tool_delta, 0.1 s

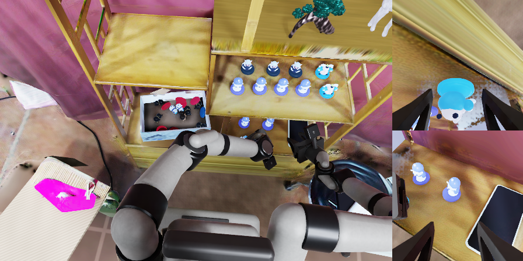R 373 1013 423, -36 53 77, 90 0 43, 47. L 217 1110 434, -21 94 28, -81 0 -58, 53. Camera 1135, 1 91 41, 100 -1 0

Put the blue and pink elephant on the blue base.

R500500500500500500501 L500501485500500500501
